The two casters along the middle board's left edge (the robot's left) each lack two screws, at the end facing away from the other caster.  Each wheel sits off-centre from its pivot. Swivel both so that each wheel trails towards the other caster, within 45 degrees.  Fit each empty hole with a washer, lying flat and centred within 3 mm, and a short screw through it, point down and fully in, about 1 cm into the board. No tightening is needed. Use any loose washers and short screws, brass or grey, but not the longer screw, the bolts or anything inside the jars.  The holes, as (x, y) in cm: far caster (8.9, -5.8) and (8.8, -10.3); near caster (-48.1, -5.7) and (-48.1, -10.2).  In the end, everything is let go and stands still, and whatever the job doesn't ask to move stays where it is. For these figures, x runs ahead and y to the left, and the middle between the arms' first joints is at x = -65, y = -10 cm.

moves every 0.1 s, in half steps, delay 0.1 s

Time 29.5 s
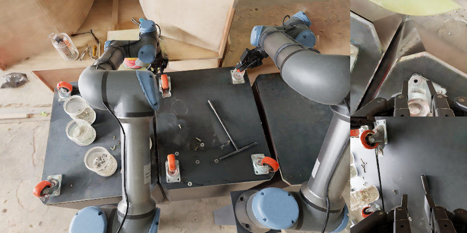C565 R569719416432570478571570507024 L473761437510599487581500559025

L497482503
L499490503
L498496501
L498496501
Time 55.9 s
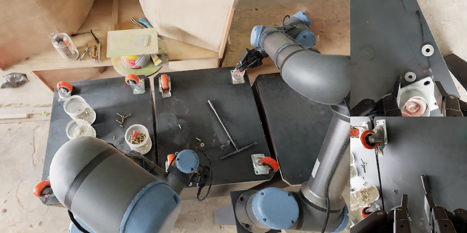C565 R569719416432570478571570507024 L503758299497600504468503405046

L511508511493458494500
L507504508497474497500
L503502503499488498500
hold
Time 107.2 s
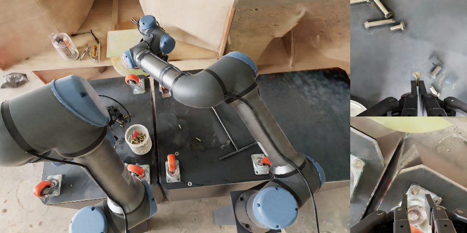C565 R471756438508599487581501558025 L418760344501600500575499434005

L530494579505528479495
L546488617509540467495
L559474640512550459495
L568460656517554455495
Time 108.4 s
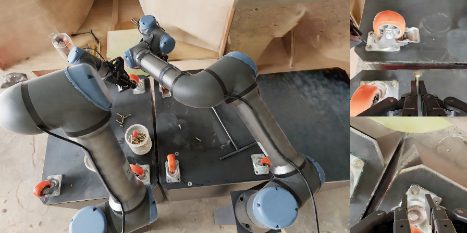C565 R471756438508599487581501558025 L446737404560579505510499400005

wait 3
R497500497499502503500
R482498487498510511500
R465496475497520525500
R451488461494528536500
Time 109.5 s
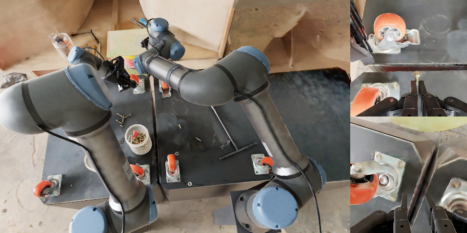C565 R459750427472595483588532535025 L446737404561579505510499400005

R459422415479528553500
R470418415479522546500
R484422423479516540500
R491436437483512530500
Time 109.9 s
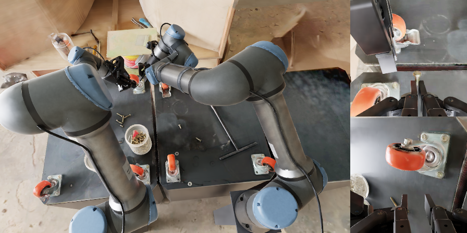C565 R452736412441578479577562515025 L446737404561579505510499400005

R497460458488508519500
R499484481495502508500
R500498496
hold
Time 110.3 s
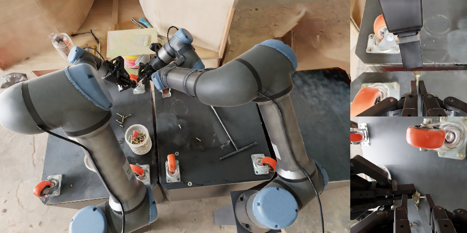C565 R451729406432570477570571508025 L446737404561579505510499400005

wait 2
R494506496
R490512495
R485516493
R485518493
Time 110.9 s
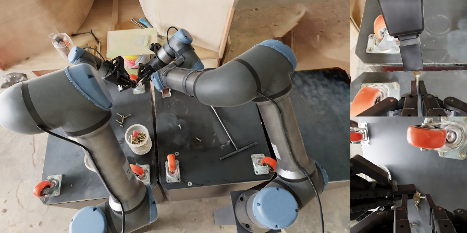C565 R450730405432570477570571507025 L446737404561579505510499400005

R487514494
R490512495
R492510497
R495508498
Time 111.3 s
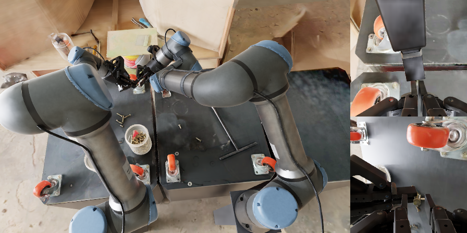C565 R448732405432570477570571507025 L446737404561579505510499400005

R495506498
R497504499
R497504499500500500475
R499504498500500500475
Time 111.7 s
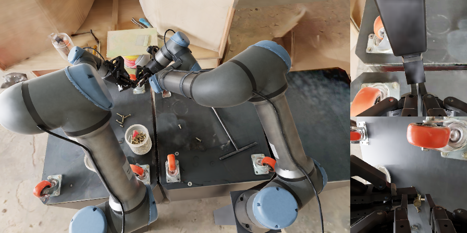C565 R448732404432570477570571507024 L446737404561579505510499400005

R499504498500500500476
R497502499500500500491
R499502498500500500492
R499502498500500500492
L500502500500500500520
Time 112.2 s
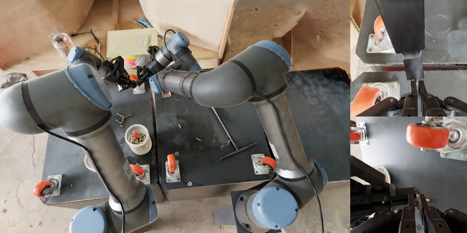C565 R448733405432570477570571507009 L446736404561579505510499400005

L500502500500500500520
L500502500500500500520
L500502500500500500508
hold
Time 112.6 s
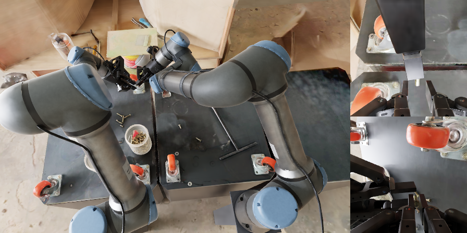C565 R448733404432570477570571507009 L446736404560579505510499400025

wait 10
L498496501
L494492500
L491486499
L487482501
L487482501
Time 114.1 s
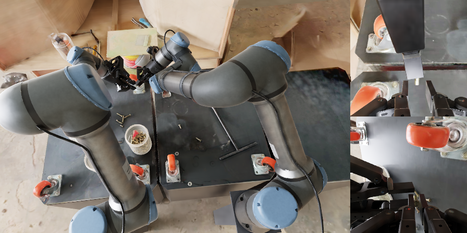C565 R448733404432570477570571507009 L445735403561579505510499400024

L487484501
L487484501
L490486502
L490486502
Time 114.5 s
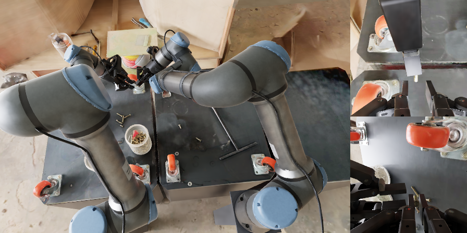C565 R448733404432570477570571507009 L443734403561579505510499400024

L490488502
L490488502
L492490501
L494490500
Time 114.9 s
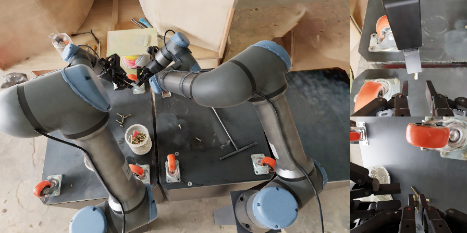C565 R448733404432570477570571507009 L442732403561579505510499400024

L494490500
L494492502
L493492503
L493492503
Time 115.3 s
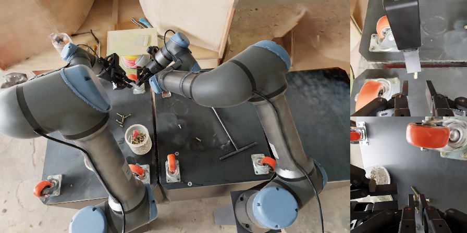C565 R448733404432570477570571507009 L441731403561579505510499400024

L492492501
L494490500
L494490500
L494492500
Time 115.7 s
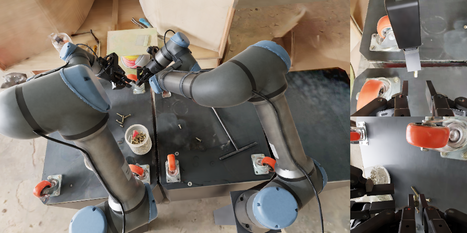C565 R448733404432570477570571507009 L441730403561579505510499400024

L494492502
L494492502
L494490502
L494492500
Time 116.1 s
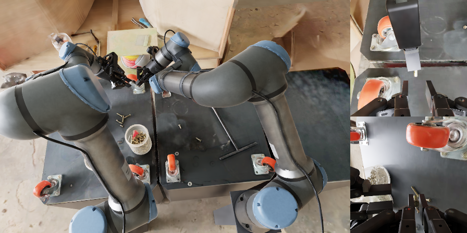C565 R448733404432570477570571507009 L440730403561579505510499400024

L494494502
L496496501
L496496501
L496496501
L496496501
L498496501
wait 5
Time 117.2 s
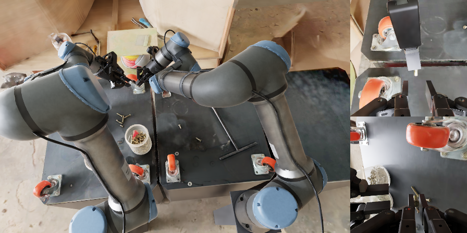C565 R448733404432570477570571507009 L440729403561579505509499400024

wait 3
R503504507499502496492
R511512528497510486492
R526522558492520473492
R545530586489528459492
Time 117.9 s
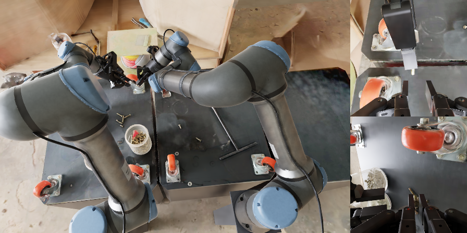C565 R449734407435573478574567504009 L440729403560579505510499400024

R567532603488534451492
R585526605490538444492
R603516602491540442492
R611504590491538442492
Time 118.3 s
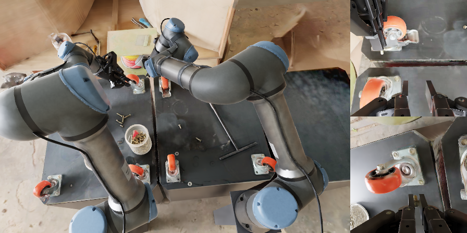C565 R463740427461591485591536479009 L440729403560579505510499400024

R613492579492534445492
R603484564495528453492
R586482547497522463492
R556488528500514477492
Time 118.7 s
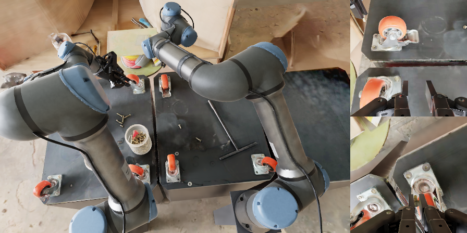C565 R480738438486598486592508462009 L440729403560579505510499400024

R526494512500506489492
R508498503
hold
hold
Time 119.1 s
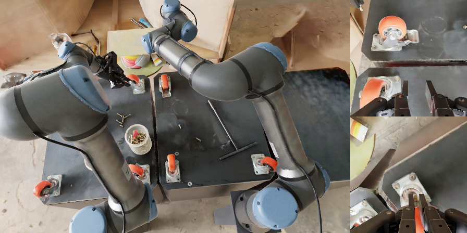C565 R485737441493599487591501458009 L440729403560579505510499400024

hold
R497542497
R491622486
R490654478
R491602482
R495530493
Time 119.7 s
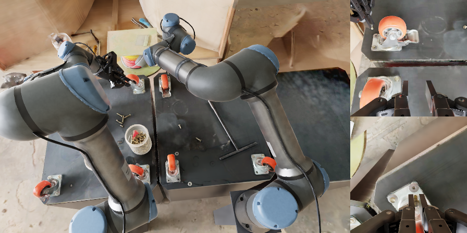C565 R484756438493599487591501458009 L440729403560579505510499400024

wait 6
L497502499
L497502497503504501500
L494502496507508502500
L493504492510514505500
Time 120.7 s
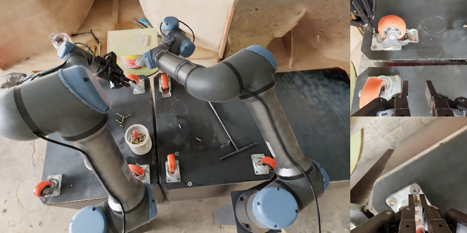C565 R484758438493599487591501458009 L439729403560580505508500400024

L489504489513516506500
L488506485515520507500
L485504484518524508500
L482506481521530509500
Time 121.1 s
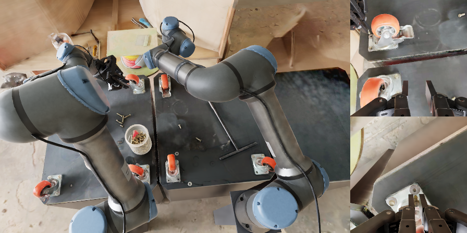C565 R484758438493599487591501458009 L437730401558581506497509400024

L480506480521534511500
L478508476523536510500
L477508474524538512500
L477508472524540512500
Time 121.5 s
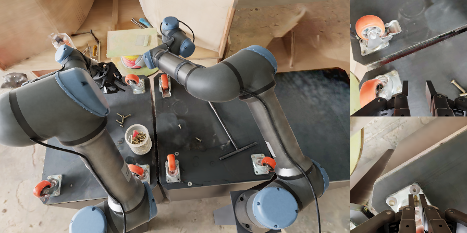C565 R484758438493599487591501458009 L433731396553585505472523407024

L477508472525544514500
L476508471526546513500
L473510469526550513500
L473508468525550514500
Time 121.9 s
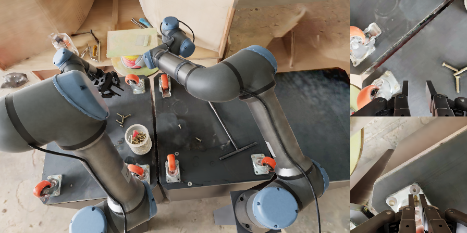C565 R484758438493599487591501458009 L429732391548588505448532421024

L472508466525552514500
L474508465525552514500
L472508466523554515500
L474508465521554516500
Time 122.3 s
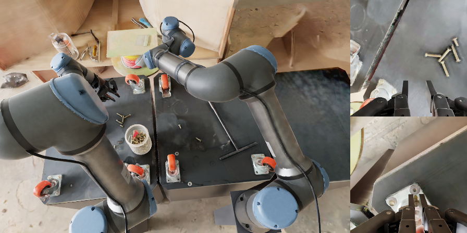C565 R484758438493599487591501458009 L424734385541591504423537448024

L473506463521554516500
L474508465520554514500
L474506465518554514500
L476506466516554513500
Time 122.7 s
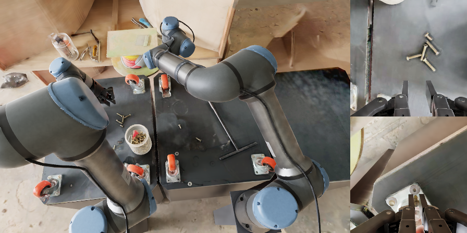C565 R484758438493599487591501458009 L419736378532595503406533487024

L476504466516552513500
L476506466513550512500
L479506467512548510500
L482504468510546509500
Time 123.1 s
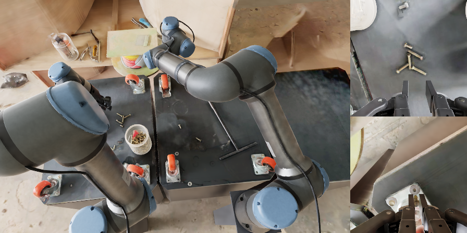C565 R484758438493599487591501458009 L415737371526597502405525521024

L482504470510544509500
L483502472508540510500
L484504476507536508500
L486502480505532509500
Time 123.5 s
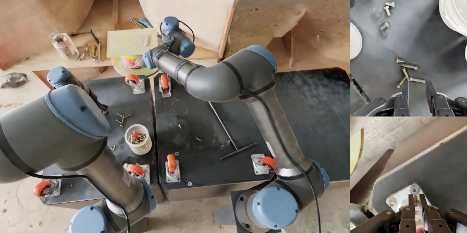C565 R484758438493599487591501458009 L412737366521598501413518546024

L488502481505528507500
L491500482502524506500
L492502486503520503500
L495502491501514504500
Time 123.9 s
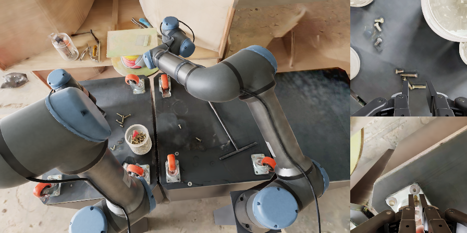C565 R484758438493599487591501458009 L410737363518598500420514558024

L496502495501508502500
hold
hold
hold
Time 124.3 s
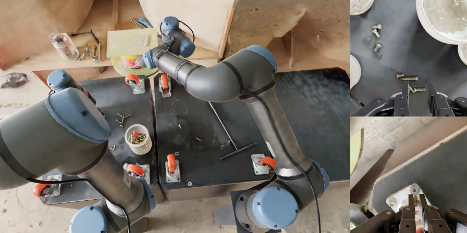C565 R484758438493599487591501458009 L409738362516599500423513562024

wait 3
L505508496503506501500
L520530486504522505500
L543556467505544509500
L560576449505564513500
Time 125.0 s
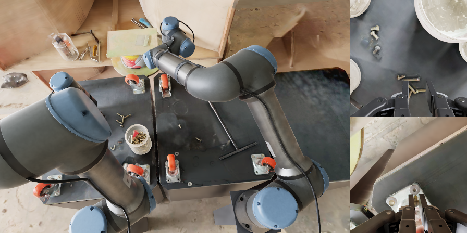C565 R484758438493599487591501458009 L411741361515599501428510569024

L569582433506574515500
L568578425505576518500
L563564425504570516500
L549546437502558512500
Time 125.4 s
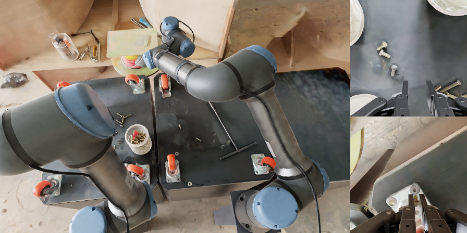C565 R484758438493599487591501458009 L423755349505600500465502594024

L532528456500538506500
L513512478500518504500
L503504492
hold
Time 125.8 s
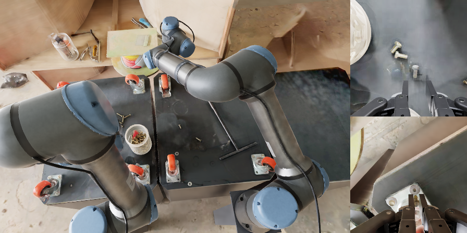C565 R484758438493599487591501458009 L428759342500600500487500599024

hold
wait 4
R501510502 L500502500
R501520502 L500506500
R501522502 L500510500
